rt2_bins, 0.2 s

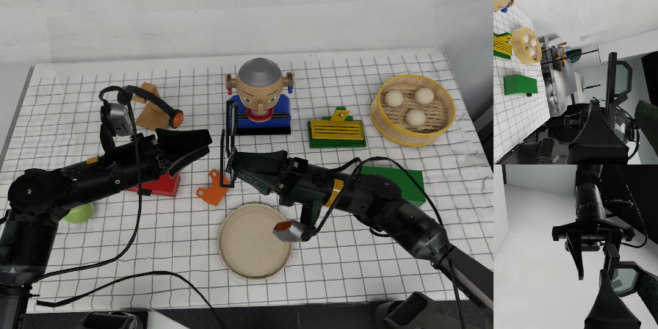R 209 22 434, 20 94 27, -23 -22 95, 31. L 247 75 438, 38 -92 -12, -21 -21 96, 40. Camera 4 3 857, 44 1 -90, -3 -100 -3

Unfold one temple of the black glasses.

0 142 139 152 131 101 134 203 126 141 146 131 102 138 184
